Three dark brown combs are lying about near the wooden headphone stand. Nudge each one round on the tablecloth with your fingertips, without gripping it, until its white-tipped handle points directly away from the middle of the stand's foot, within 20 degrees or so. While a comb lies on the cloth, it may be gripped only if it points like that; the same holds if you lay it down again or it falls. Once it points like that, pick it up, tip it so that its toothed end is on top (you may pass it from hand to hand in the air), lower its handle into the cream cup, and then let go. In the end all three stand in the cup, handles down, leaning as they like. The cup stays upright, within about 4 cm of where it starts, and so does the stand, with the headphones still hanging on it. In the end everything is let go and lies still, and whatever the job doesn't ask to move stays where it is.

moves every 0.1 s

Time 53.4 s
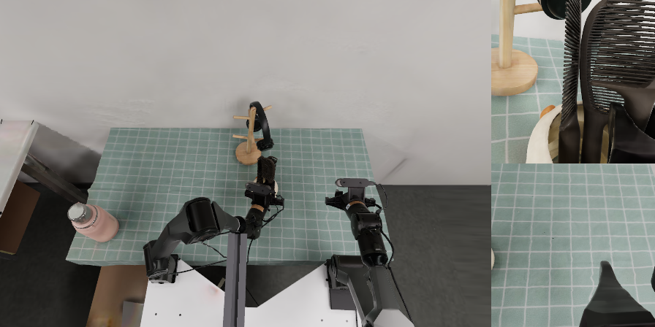C562 R585715337507573568600494496034 L529743358537532587593481468019

L498504499
L499502499
L499501500
hold
hold
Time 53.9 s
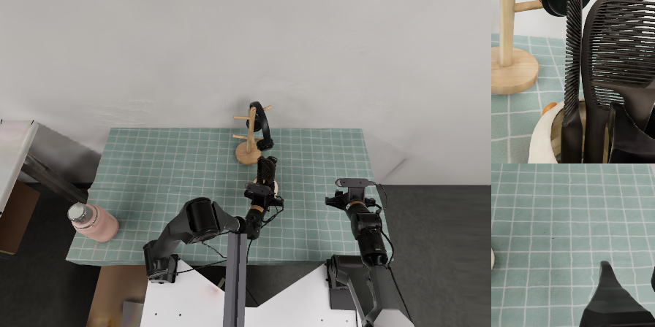C562 R585715337507573568600494496034 L528744357537533587593482467019

L500500500500500499516
L500500500500500499516
L499498499500500499511
L499497498
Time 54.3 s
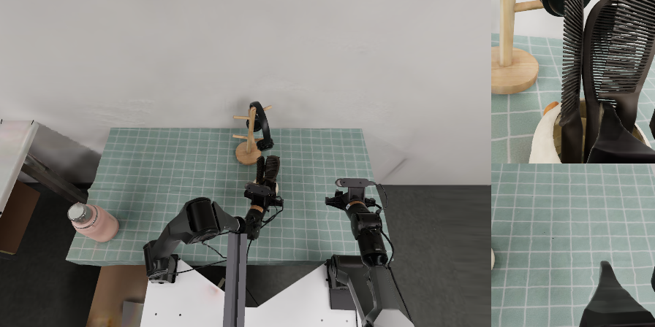C562 R585715337507573568600494496034 L528744357537532587593482467033

L497492492
L496487487
L491481479499499500500
L487478473498498501500
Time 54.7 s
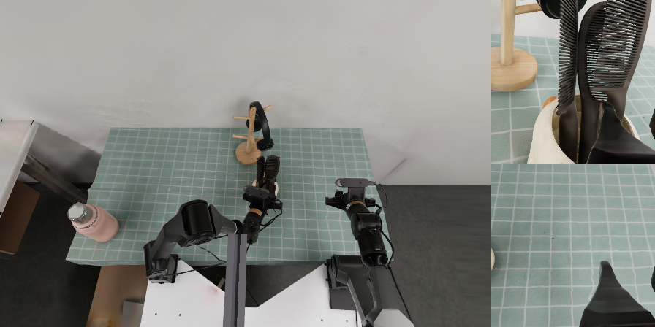C562 R585715337507573568600494496034 L527741352538533587592482466033

L483478466492498503500
L480480462487498505500
L484487466485500505500
L489495470485502504500
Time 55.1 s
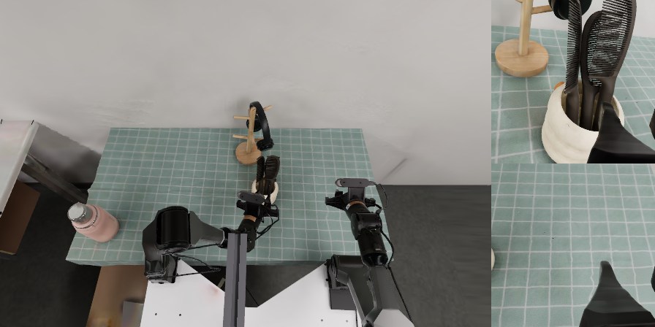C562 R585715337507573568600494496034 L521733342534542584594483471033

L495500480489502503527
L498501486492502502527
L500501492495502501514
L502500495496502499500
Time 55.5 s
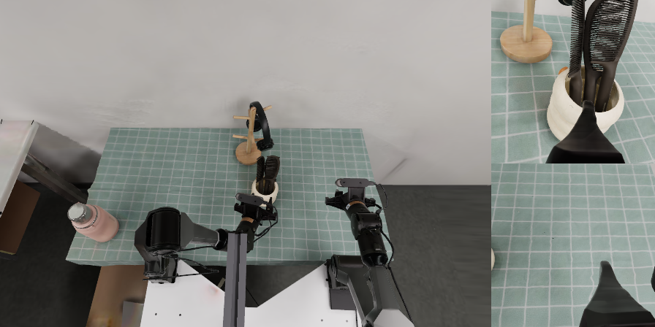C562 R585715337507573568600494496034 L519733339533548581594484471059

L503500496497501499500
L502500496
L502500497
L503499497
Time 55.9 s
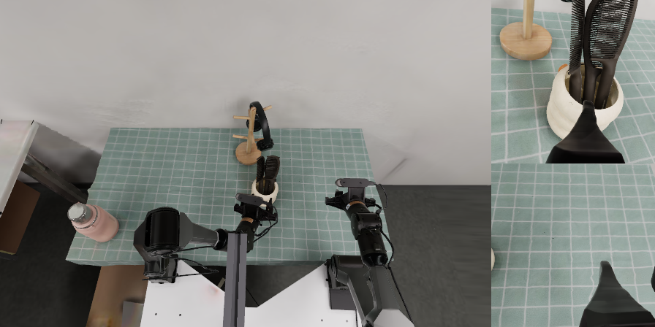C562 R585715337507573568600494496034 L519734338533550580594483471059

L503499498
L502499499
hold
L501498500
hold
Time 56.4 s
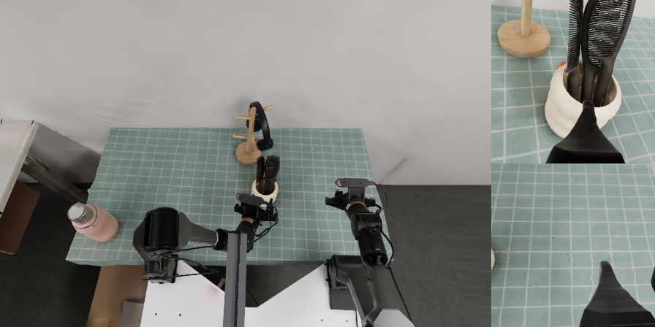C562 R585715337507573568600494496034 L520733338534550579594483471059

hold
hold
hold
hold
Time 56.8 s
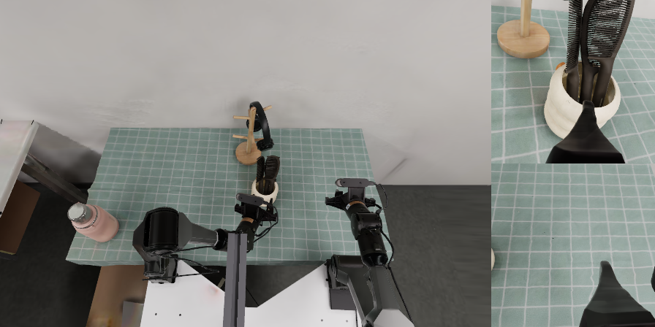C562 R585715337507573568600494496034 L520733338534550579594483471059

hold
hold
hold
hold
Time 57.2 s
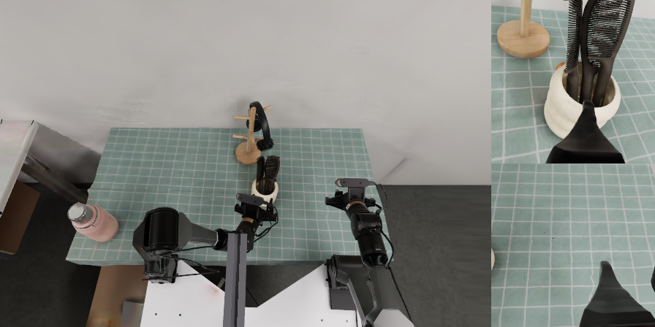C562 R585715337507573568600494496034 L520733338534550579594483471059

hold
hold
hold
hold
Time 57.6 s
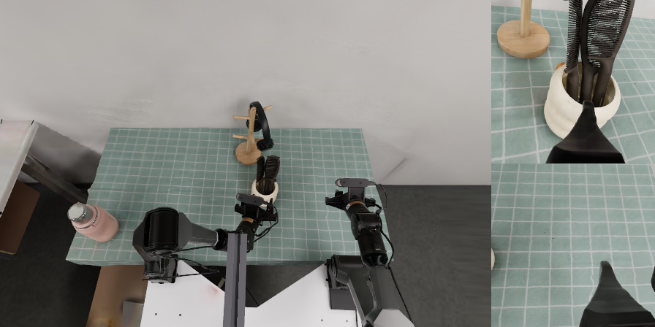C562 R585715337507573568600494496034 L520733338534550579594483471059

done
